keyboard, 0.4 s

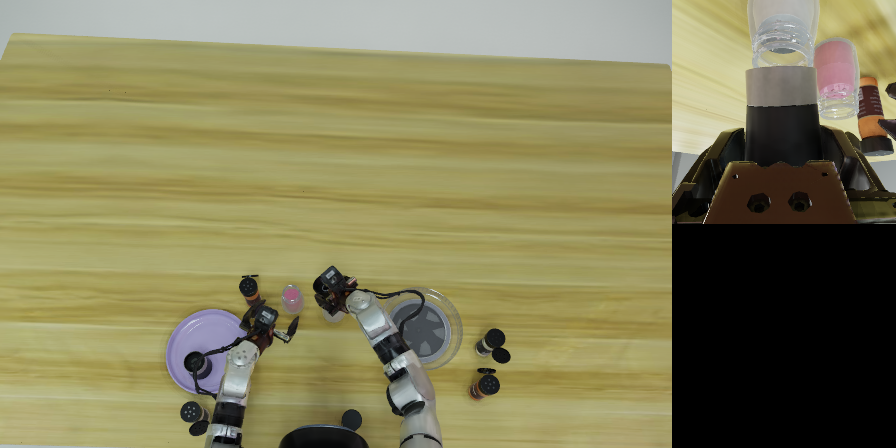R 0 1090 378, -46 72 52, -74 1 -67, 53. L -106 1129 335, 39 48 78, -90 1 44, 78. Camera 1218, 2 90 44, 100 -2 0

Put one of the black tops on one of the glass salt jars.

R> d9 f2 s9 i6 j6 x41
